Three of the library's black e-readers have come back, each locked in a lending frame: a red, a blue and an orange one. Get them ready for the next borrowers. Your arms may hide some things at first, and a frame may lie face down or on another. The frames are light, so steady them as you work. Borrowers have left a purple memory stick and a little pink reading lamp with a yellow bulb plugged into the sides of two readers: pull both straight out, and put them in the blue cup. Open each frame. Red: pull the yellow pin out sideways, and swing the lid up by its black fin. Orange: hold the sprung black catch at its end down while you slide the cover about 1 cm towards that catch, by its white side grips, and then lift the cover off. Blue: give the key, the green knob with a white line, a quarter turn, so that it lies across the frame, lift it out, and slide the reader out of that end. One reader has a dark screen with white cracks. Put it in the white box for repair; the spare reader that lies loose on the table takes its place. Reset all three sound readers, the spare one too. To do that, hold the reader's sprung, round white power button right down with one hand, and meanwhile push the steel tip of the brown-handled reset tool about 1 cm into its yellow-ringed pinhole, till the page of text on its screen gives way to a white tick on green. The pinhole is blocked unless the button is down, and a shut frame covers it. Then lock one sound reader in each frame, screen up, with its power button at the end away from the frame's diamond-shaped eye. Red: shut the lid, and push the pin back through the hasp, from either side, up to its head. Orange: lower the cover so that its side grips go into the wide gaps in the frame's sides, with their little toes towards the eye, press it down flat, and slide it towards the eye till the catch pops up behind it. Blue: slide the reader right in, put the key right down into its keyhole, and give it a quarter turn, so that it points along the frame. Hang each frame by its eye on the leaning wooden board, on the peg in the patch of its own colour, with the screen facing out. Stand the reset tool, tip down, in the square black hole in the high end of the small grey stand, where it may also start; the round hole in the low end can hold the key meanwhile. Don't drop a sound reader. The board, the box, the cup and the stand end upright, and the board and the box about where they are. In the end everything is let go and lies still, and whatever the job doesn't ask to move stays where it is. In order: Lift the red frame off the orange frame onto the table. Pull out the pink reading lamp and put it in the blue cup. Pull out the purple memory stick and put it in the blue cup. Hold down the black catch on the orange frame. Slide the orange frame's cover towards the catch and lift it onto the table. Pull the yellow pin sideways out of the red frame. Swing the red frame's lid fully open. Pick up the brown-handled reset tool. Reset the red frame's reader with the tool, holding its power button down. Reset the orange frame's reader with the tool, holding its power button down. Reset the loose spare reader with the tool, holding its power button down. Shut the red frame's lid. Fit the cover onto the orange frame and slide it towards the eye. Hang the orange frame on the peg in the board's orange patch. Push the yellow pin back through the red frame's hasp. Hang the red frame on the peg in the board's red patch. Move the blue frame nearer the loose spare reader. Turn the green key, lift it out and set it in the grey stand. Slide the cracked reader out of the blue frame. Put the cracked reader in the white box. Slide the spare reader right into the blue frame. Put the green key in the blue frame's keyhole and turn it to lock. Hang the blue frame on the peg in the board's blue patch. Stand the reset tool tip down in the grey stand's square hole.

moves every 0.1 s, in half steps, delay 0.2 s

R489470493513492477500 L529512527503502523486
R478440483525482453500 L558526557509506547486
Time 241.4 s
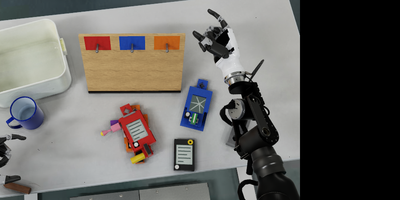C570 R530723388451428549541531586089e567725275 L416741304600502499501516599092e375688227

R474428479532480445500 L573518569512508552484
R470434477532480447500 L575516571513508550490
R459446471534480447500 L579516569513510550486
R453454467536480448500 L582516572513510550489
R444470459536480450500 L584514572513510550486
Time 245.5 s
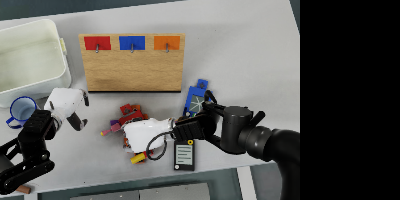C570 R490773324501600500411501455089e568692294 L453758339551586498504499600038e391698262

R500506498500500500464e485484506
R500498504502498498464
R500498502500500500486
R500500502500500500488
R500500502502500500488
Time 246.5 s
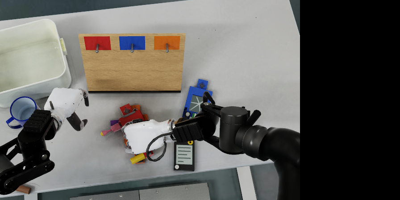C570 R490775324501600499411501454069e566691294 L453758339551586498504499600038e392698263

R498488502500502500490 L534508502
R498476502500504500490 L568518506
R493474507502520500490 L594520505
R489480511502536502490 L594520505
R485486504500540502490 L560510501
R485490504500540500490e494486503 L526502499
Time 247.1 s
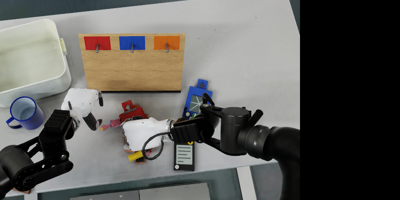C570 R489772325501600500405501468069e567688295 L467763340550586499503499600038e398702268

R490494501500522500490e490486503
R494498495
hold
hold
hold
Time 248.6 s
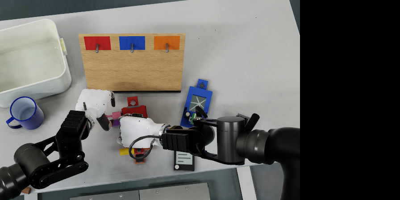C570 R487770326501600500401501485069e567686295 L470766341550587499504499600038e404706271

L504514498
L504512498
L504514496
L504510496498500500464
L502504496498500500464e502492504
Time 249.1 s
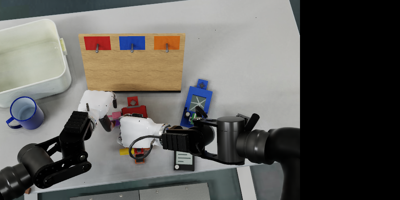C570 R487770326501600500401501485069e567686295 L471769341549587498505500600038e405707271

L500502496498500500487e500492504
L498500500500500500487
L500500500500500500487
hold
hold
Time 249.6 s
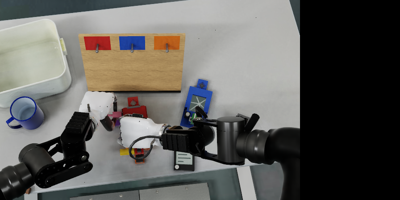C570 R488771326502600500401501486069e567686295 L472770340549587498505500600016e405706271

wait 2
L488500497
L478500496
L476502497
R506502503 L482504498
R508504505 L480504500
R508504505 L478504500
R509504505 L474506499
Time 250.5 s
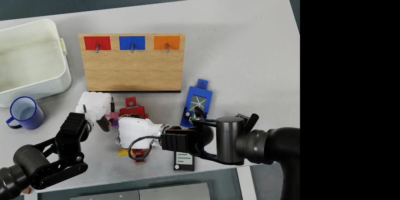C570 R486770325500600499401500484069e567686295 L470769340550587497506500600016e403705270

R511506505 L472506499
R511506507 L470506501
R513506510 L468508502500496504490
R515508510 L472508503500496504490
R517508510 L473510503499494506490e494490501
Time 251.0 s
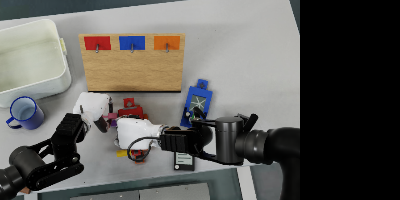C570 R485769324499600499401499484069e567686295 L469768339551586497507500600016e402705269

R517508510 L473510503499494506490e496490502
R517508510 L473508505499496506490
R517508510 L473508505499496506490
R517508510 L473508505499494506490
R517508510 L473508505499494506490
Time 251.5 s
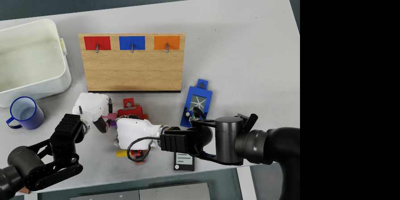C570 R485769324499600499401499483069e567686295 L469768339552586497507499600016e401703270

R517508510 L473508505499494506490
R517508510 L443486504500502516490
R517508510 L415462505503510528490
R496484498501494492490 L392458512507516541490
R476466479501486488490 L377466518511518549490
R454488461502478486490 L366466525514518554490
R440520443499470488490 L358464530516516556490
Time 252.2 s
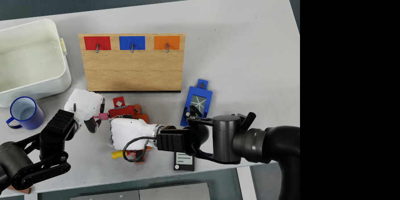C570 R479762323498600501402498478070e563685295 L459761336533594491526500596018e396694269

R449578436497470488490 L357456538518514554490
R461624431493472487490 L360444545522514553490
R500500500500500500490 L500500500500500500490
R500500500500500500490 L500500500500500500489
R487482545513500508490 L498526478496522518500
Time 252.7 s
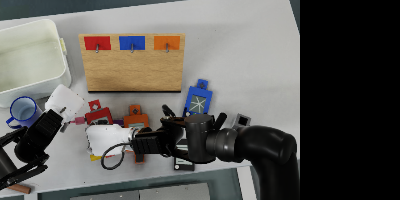C570 R469769315503600500406502465071e553687296 L441756339508600495536502593000e391685267

R499530488498494496490 L479492506503504508500
R496502496 L500496504
hold
hold
hold
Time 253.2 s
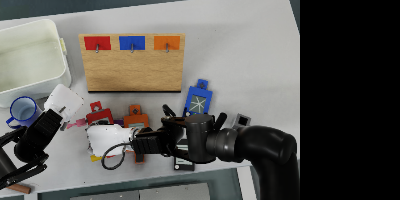C570 R467766321499600506406501466071e553687296 L441760336500600493544506589000e391684267

hold
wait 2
R495514475504504496490 L497496490500500500523
R491526455509510493490 L494494481500498500523
R487534436509508491490 L495500477501490494526
R487536440509506489490 L499506476499484488517
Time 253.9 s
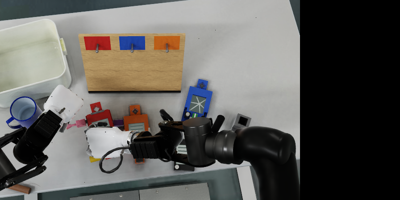C570 R466768319501600509405504469071e552687296 L441759334500600493544506589011e391685266

R491540457505504492490 L503520474498472478509
R495540475 L505530476501462472505
R501536492 L503538472499458472500
R500528496 L507538471497460470500
R500514498502500500523 L509538473496466463500
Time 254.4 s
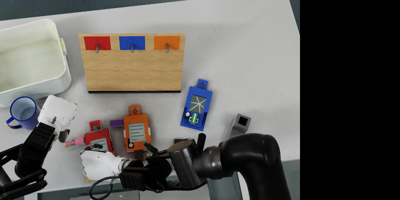C570 R464777309507599514404511473070e546692295 L441762330519598498521498598030e388689261

R502506500502500500523 L504528480497482477500
R502502500500500498513 L497514490496494496500
R502504498
hold
hold
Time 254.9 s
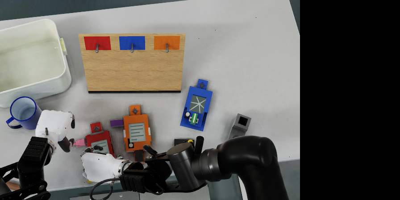C570 R464779308507599515404511473084e546695294 L442768326537593501502498600030e386696256

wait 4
R499494510503502512500 L503512492502488484500
R496490520505504525500 L504524484504476466500
R503504512502504516500 L501536472500472462500
R504518502 L499538472498472462500
R500512500500500500466 L506546479499478472500
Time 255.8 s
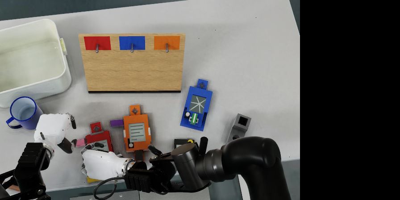C570 R463779311497598517403502475084e548696294 L444770325553584510487496599030e386700253

R498504498500500500466e488490501 L510554485498484482500
R500500498500500502487e490486503 L515540492499494490500
R500500500500498500488 L511526493
R500500500500498500488 L506512497500500500467
R500500498500500500488 L502506498498500500467
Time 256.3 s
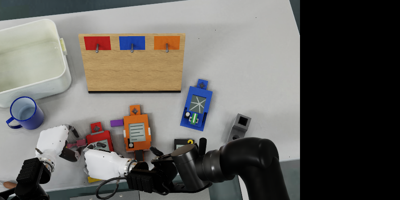C570 R463780311497598517403501475069e547696294 L446779323564575517475499597030e387707249

L500502498500500500487
L500502498500500500487
L498502498500500500486
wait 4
L494502497
L490500497
L488500497
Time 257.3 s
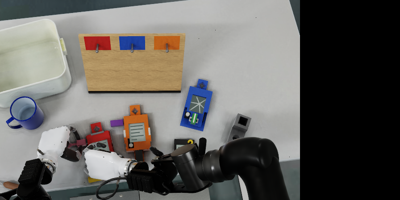C570 R463780311497598517403501475069e547696294 L446779323564575517476499597017e387708249

L486500496
L487500494
L487500494
L488500497
L488498497
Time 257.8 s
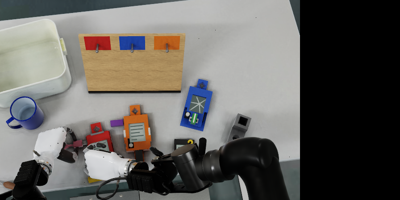C570 R463780311497598517403501475069e547696294 L443779322564575517475499597017e386706247

L490498499
L490496499
L490496499
L490496499
L496496500
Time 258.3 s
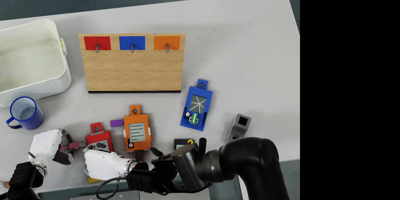C570 R463780311497598517403501475069e547696294 L440780321564575517475499597017e385705246

L500496502
L502496502
L502496502
L502496502
L502496502
L502496502
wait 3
R500500502500500500525 L491450509503508512490
R500500502500500500525 L480404516505516523490
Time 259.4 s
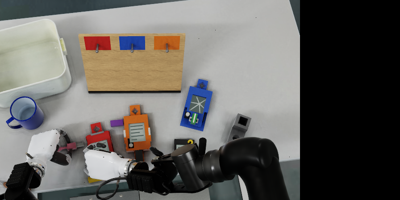C570 R463780311497598517403501475069e547696294 L439779320564575517475499597017e383702245

R500500500500500500514 L473380525511520527490
L469382523509518529490
R500488500 L469398525511518531490
R500474498 L469412525511520531490
R500466502 L465434526510522535490
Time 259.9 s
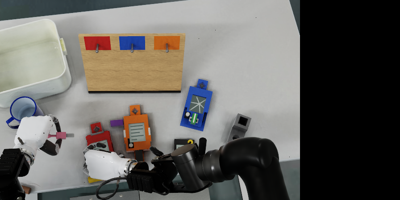C570 R463780311497599517403501475085e547696294 L435757323550586512491492599017e379690245

R500466502 L462446530513526542490
R519474508496504500500 L458468532513530548490
R538482516492506499500 L454480537514534552490
R573490534488512497500 L452490537514534554490
R596494543482516496500 L450494537514534554490
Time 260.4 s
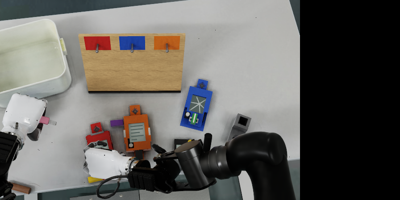C570 R466774311498599514403501476085e551690295 L426744330517598513522484596017e378680246

R600496545482518498500 L456496533513532548490
R594496543484516498500 L462498530511528544490
R555498526490510497500 L464500530509528543490
R519498512 L464504530509528541490
L473530523509520529490
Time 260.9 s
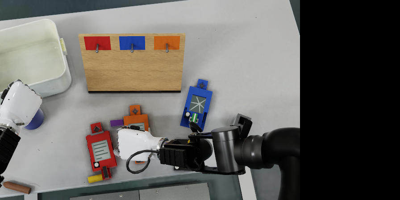C570 R487773319501600499401501488085e566685295 L414744337477594525556492583017e379678248

L485558512504510517490
L496572504501504508490
L502570500e516516534
L502544498498500500516e513502526
L507496513502502498516
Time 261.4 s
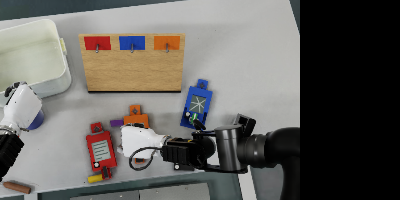C570 R488773320502600499401501489085e567685295 L408759340463587532566501575017e381681252

L503494506502500500509
L498500500500500500505
hold
hold
hold
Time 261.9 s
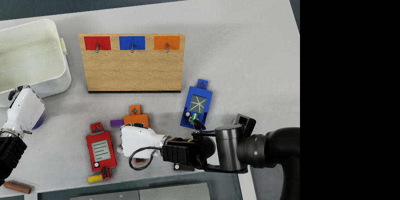C570 R488773320502600499401501489085e567685295 L409759341464587533567500574024e382681254

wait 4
R500522500 L500482500
R500544500502498502500 L500464500
R501538494 L502470502
R501520492 L500470502e504468504
R498508498 L502468500e504464504
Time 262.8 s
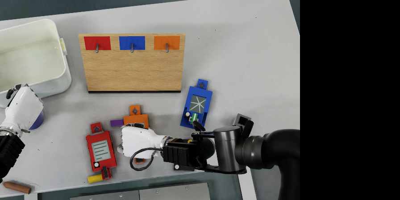C570 R489778320501600500401501489085e566688295 L409754341464587533567500574024e382678253

R498508498 L506450515506502501500
R500508496 L504468504
R501508494 L502478500
R500508496 L502482500
R498506498 L502484500e506478505
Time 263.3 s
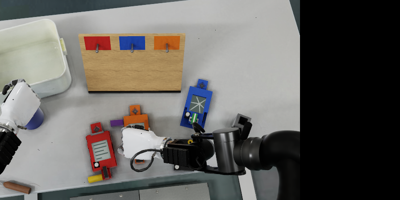C570 R488779320500600500401500489085e565689295 L409748341463587533567500574024e382672253

R498506496 L502486500e507476507
R500506496 L509474511
R500506496 L508482505
R500506496 L502490498
R500504496500500500466 L500494500
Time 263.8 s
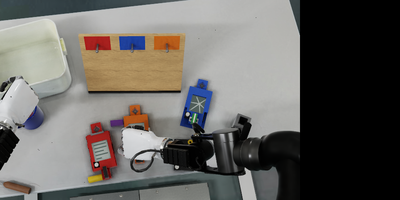C570 R488779320500600500401500489085e565690295 L409745342463587533567500574024e382669253

R500504498500500500466 L502498500
R500504496498498498486
R500504496498498498488
R500504496500500500488
R500504496500500500488
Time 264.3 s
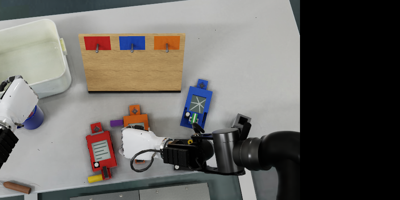C570 R488779320500600500401500488068e565690295 L408744342463587533567500574024e382669253

R500504496
R500504496
R500504496
R500504496
R502504496
R502502496
R502504496
R502504496
R511502491498518498490 L544518499493494487500
R521502488498534500490 L589534498487488474500
R528502485500540500490 L613546495483490472505
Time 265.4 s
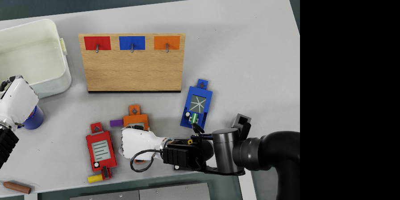C570 R488779320501600500400501494068e566691294 L411744342466589530564499576024e384670255

R530502487500542500490 L614548493481490474505
R528502485498540500490 L613548495481490472505
R528502487498540500490 L611546496481490472500
R517502490498524500490 L609548494481490472500
R505502494500506500490e519528488 L611546494483488472500e546562539
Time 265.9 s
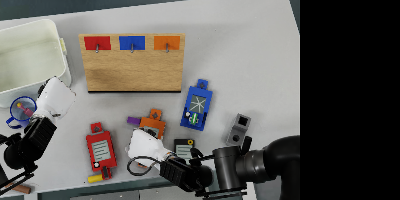C570 R495779317500600500404500527068e569694293 L437753341487598515555495583026e391677266

Re520526486 L609548494483488472505e551568534
R504502498 L608556488479488473505
R504502500 L610552490481488472505
R504502500 L614546493483490472500
R504500500e515520488 L612548492481488472500
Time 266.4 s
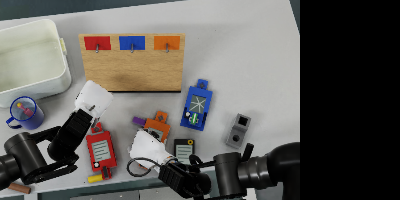C570 R496779316500600500406500533069e571699291 L465763341512599499543496590028e404691276

R504500500e518524486 L612546492481488470500
R504502500 L567530493490494483500
L523514493
hold
L498502502
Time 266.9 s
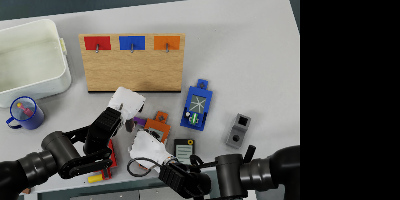C570 R496779316500600500406500533069e573701290 L488772339533594488535499594029e417702280

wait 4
L496510500
L494518495
L499524494
L502522496
L504518496
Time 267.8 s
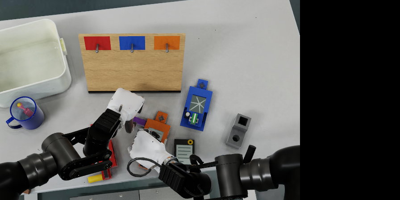C570 R496779316500600500406500533069e573701290 L487774339533594489535499594029e417703279

L502514496
L502510498
L502510498
L504512498
L504514496
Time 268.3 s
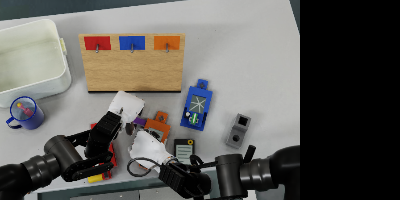C570 R496779316500600500406500533069e573701290 L487778339533594489535499594029e419705279

L502508498498498500468
L500502498498498500468
L500500498500500500487
L500500498500500500487
L500500500500500500487
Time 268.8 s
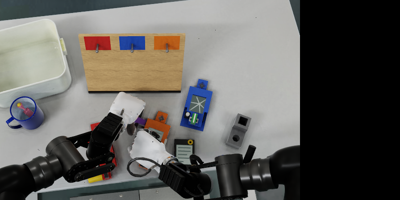C570 R496779316500600500406500533069e573701290 L488780339533594489534499594017e420706279

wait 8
L496500502
L492500503
L487500505
L485500504
L485500504
